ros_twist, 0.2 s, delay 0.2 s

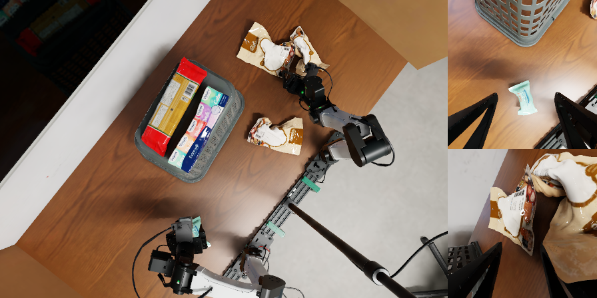R 322 -406 56, 76 -32 -56, -64 -44 -63, 55. L 270 289 182, 27 -34 -90, -72 -69 4, 83. Camera 324 25 1275, 2 -3 -100, -79 -61 0

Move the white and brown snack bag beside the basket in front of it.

right_twist: {linear: {x: 0.000, y: 0.000, z: 0.000}, angular: {x: 0.00, y: 0.00, z: 0.00}}
right_gripper: {position: 0.054}
left_twist: {linear: {x: -0.043, y: 0.021, z: -0.058}, angular: {x: 0.11, y: 0.10, z: 0.10}}
left_gripper: {position: 0.082}
